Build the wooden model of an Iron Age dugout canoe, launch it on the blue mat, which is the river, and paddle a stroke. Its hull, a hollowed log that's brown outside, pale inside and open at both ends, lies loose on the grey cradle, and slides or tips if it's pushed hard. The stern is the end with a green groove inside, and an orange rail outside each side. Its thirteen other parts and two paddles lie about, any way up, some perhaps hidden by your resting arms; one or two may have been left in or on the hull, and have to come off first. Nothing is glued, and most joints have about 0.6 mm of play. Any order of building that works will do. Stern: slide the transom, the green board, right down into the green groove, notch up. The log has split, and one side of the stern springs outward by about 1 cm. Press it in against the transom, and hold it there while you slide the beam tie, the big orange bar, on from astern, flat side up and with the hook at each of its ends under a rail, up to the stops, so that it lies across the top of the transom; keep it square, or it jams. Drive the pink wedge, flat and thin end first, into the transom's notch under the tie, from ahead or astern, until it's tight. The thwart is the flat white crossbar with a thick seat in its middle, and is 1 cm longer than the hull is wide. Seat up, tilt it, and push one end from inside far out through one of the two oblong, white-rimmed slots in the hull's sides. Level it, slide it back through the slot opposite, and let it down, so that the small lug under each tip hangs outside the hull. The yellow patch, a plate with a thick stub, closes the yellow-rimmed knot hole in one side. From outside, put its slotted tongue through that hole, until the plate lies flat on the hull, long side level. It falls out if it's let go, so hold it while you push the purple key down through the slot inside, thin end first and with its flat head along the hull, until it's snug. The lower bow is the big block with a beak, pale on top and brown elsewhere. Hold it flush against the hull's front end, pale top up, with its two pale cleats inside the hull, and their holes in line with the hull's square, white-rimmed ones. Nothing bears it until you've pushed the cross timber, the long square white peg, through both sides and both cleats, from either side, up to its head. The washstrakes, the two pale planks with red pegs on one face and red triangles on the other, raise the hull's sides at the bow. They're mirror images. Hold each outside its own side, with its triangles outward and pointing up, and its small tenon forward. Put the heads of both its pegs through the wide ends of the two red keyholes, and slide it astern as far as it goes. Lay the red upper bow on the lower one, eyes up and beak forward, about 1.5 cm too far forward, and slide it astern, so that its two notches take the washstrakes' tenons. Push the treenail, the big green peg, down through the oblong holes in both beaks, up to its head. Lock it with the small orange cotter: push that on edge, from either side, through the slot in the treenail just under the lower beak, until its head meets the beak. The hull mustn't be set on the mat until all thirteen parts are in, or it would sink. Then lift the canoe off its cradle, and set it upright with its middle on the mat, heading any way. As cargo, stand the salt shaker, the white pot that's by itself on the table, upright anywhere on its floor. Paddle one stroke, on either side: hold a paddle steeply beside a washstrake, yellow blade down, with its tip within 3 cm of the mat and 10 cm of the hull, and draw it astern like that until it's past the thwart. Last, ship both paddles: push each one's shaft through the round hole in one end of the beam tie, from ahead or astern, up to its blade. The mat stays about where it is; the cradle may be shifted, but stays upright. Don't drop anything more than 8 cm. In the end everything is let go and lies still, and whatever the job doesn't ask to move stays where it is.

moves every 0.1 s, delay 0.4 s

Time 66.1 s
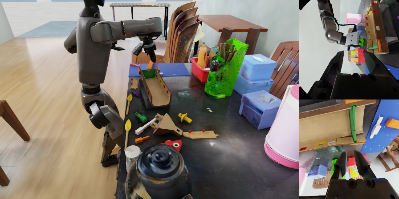C532 R507591490530595511496490599019e504534443 L467569500586506450491600497049e393572506

L502469515480498486500
L501470518480498486500
L501472520480497486500
L500474522480497487500
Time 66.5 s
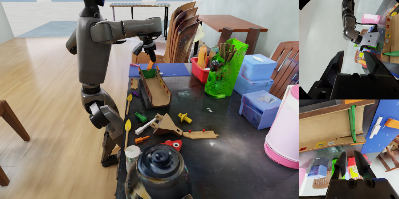C532 R507591491530595511496489599019e504534443 L469557503586480453509597475049e395574507

L499475523480497488500
Re499495501 L499478525479497488500
Re499495501 L499481527479496488500
R499501499 L499483529479496489500
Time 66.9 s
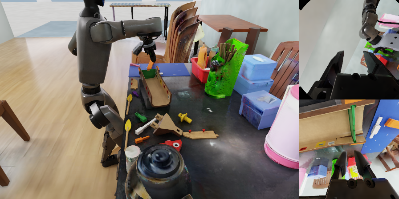C532 R507591491530595511496489599019e504534443 L469548509582456463525586455049e397576508

R499503498 L499484529479496489500
R499502498 L499488531479496490500e512509496
R499502498 L500492532478496490500
R499502499 L500495533478496491500
